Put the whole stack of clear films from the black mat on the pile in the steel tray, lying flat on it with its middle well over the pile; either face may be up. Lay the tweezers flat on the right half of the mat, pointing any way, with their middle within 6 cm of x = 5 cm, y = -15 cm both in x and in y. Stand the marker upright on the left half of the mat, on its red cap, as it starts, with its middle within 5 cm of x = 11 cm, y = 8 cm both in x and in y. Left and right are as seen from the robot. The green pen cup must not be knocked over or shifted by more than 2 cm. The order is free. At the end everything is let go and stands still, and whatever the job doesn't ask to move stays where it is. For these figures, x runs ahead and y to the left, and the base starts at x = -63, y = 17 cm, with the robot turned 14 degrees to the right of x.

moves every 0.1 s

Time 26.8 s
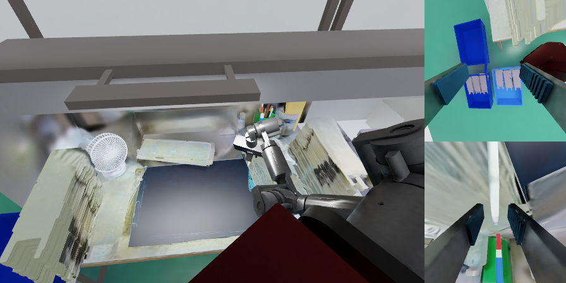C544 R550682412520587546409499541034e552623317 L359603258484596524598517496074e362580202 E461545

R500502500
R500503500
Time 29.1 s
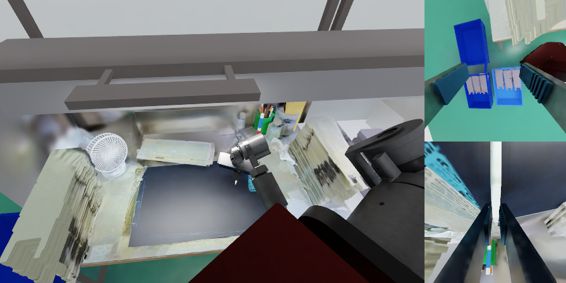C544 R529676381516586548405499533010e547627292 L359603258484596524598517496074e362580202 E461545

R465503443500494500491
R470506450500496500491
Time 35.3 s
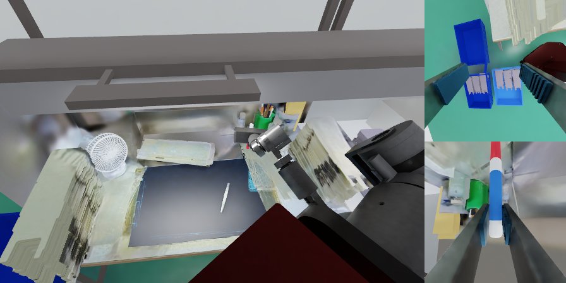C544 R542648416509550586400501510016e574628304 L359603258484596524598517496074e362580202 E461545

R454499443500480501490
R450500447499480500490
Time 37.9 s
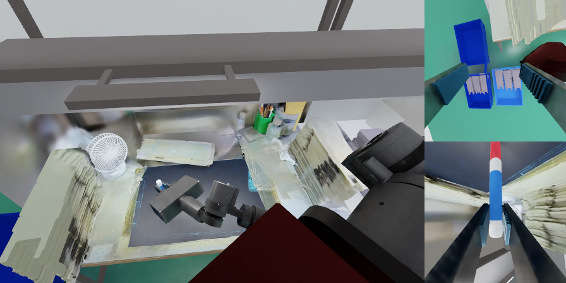C544 R454655351440550562428500430016e561629291 L359603258484596524598517496074e362580202 E461545

R500503500e502499508
R500503501
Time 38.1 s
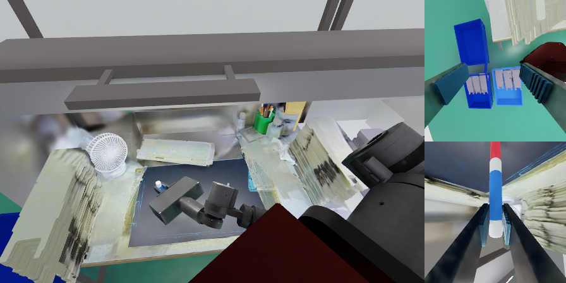C544 R453655351439549562428500430016e561629292 L359603258484596524598517496074e362580202 E461545

R500503501
R500500500
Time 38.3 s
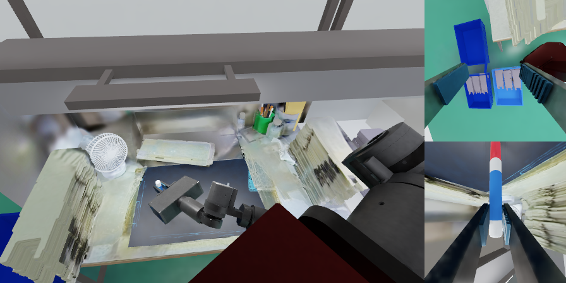C544 R453655351439549563428500430016e561629293 L359603258484596524598517496074e362580202 E461545

R500500500
hold
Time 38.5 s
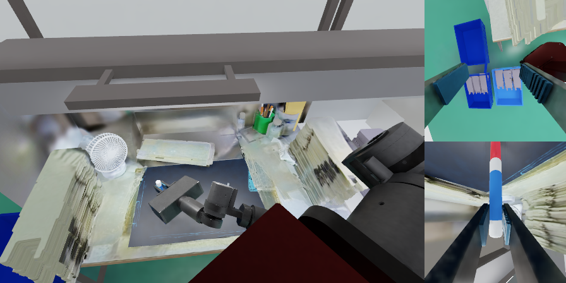C544 R453655351439549563428500431016e561629293 L359603258484596524598517496074e362580202 E461545

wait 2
R500500500500500500521
R500500500500500500521
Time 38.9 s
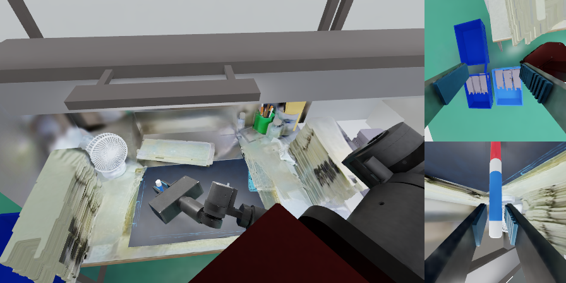C544 R453655351439549563428500431030e561629293 L359603258484596524598517496074e362580202 E461545

R500500500500500500510
hold
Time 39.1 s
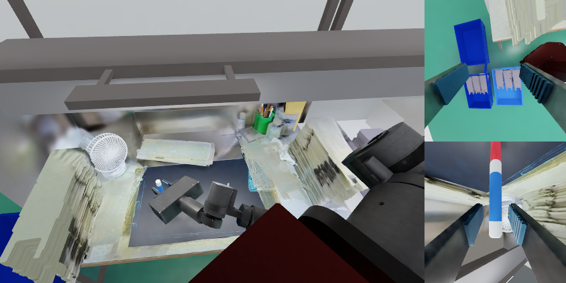C544 R453655351439549563428500431036e561629293 L359603258484596524598517496074e362580202 E461545

hold
hold
R505497495500500500514
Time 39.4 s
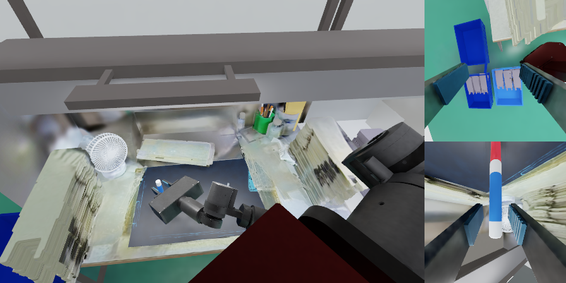C544 R454656351440549563428500431040e562629292 L359603258484596524598517496074e362580202 E461545

R510495490500500500514
R518491482500500500505
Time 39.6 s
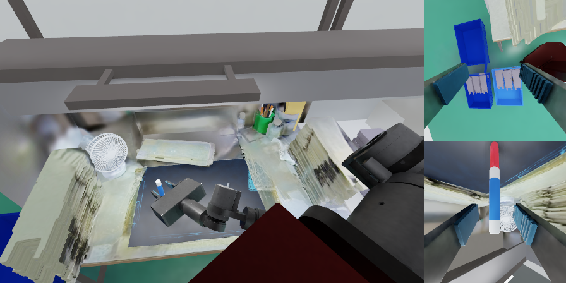C544 R455655349439549562428500430050e563629291 L359603258484596524598517496074e362580202 E461545

R525489476
R521492480
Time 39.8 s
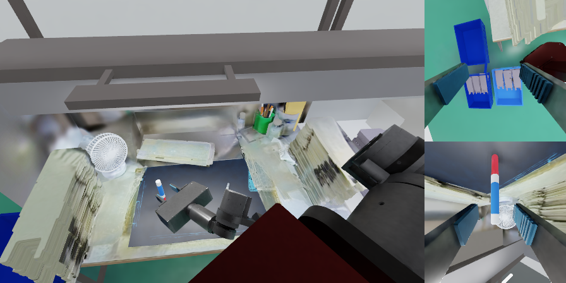C544 R461652343439549562428500430050e568629286 L359603258484596524598517496074e362580202 E461545

R514494486
R507497493
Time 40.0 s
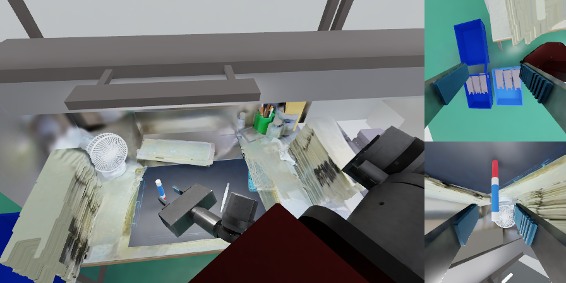C544 R463651341439549562428500430050e570629285 L359603258484596524598517496074e362580202 E461545

R502500498
hold
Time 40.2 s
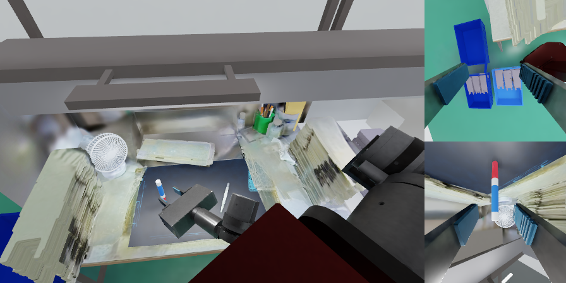C544 R464651340439549562428500430050e571629284 L359603258484596524598517496074e362580202 E461545

hold
hold
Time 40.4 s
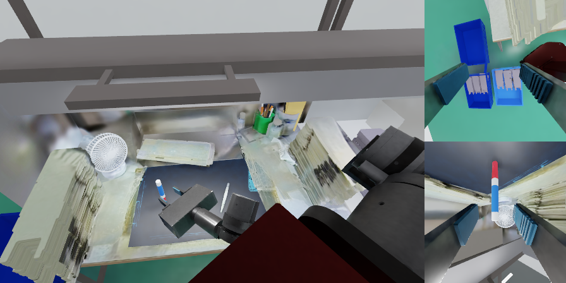C544 R464651340439549562428500430050e571629284 L359603258484596524598517496074e362580202 E461545

hold
hold
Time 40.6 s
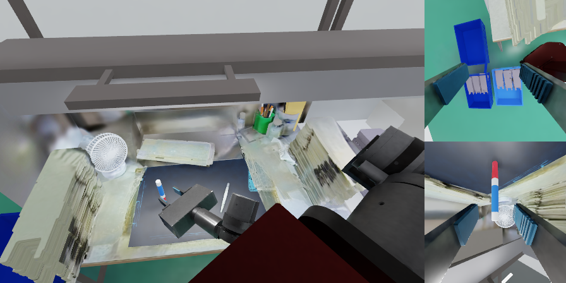C544 R464651340439549562428500430050e571629284 L359603258484596524598517496074e362580202 E461545

hold
hold
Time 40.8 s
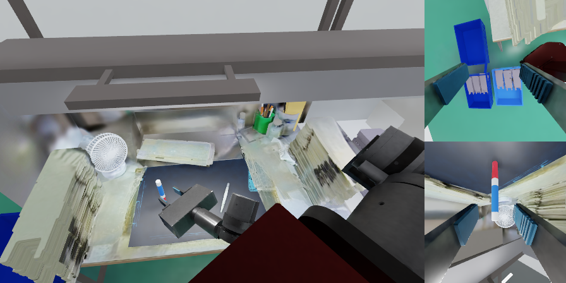C544 R464651340439549562428500430050e571629284 L359603258484596524598517496074e362580202 E461545

hold
hold
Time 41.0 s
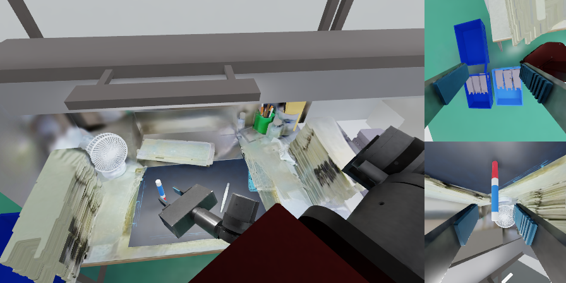C544 R464651340439549562428500430050e571629284 L359603258484596524598517496074e362580202 E461545

hold
hold
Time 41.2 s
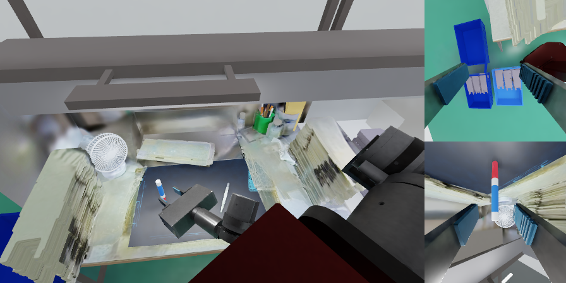C544 R464651340439549562428500430050e571629284 L359603258484596524598517496074e362580202 E461545

done
